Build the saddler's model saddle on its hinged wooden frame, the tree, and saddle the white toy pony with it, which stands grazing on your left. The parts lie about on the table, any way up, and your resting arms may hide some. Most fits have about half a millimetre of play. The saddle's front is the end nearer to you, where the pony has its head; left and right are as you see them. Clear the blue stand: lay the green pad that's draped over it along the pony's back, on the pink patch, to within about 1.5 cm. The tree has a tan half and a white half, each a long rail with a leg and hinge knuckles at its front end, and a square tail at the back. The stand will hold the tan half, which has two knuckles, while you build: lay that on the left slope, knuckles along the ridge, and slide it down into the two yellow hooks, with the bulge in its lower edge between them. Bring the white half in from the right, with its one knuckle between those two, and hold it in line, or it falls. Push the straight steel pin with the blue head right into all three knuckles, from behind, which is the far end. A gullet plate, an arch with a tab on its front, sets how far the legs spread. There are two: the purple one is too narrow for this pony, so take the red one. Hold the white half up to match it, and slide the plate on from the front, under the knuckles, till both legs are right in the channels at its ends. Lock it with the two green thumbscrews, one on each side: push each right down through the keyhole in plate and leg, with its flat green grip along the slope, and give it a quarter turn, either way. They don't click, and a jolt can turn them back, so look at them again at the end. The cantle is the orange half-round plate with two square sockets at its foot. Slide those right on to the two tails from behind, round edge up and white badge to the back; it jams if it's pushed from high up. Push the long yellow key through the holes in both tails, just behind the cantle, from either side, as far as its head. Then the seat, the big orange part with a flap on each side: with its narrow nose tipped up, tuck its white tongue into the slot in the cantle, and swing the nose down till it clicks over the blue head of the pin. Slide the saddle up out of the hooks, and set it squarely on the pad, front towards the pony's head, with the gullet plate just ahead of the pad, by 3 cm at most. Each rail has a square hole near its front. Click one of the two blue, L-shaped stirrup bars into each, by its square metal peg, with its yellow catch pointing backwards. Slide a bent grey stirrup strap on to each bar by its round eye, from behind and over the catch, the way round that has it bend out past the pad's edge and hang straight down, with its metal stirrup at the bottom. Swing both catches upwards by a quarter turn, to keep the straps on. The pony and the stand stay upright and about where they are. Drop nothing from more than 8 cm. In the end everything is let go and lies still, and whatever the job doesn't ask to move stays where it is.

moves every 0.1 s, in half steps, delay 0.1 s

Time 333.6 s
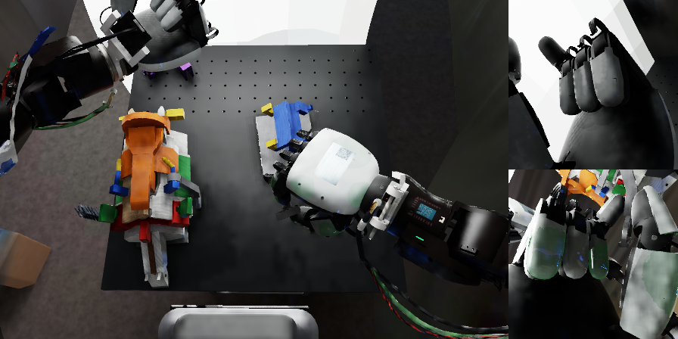C567 R506637295432568474559530425009 L472588361504444583577554533022

R506436538471528542496
R505438551474526545496
R500438558475526546496
R498448574476524545496 L512510483494510503500
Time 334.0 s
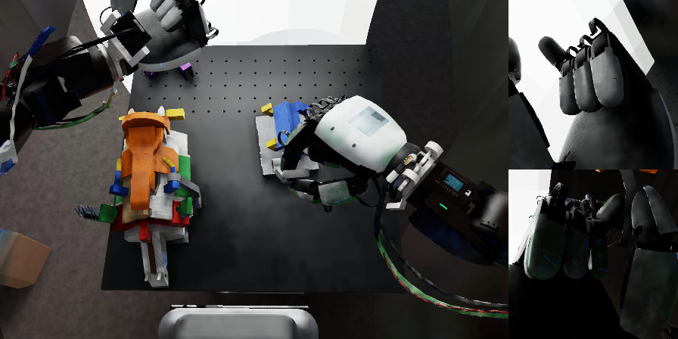C567 R507626303410538477534525409009 L472588361504444583577554533022

R493452582475522546496 L523520467489518505500
R490462585479520542496 L535532447476522507500
R487468582481518538496 L539544437465522506500
R486474572485514534496 L547550416459522501500
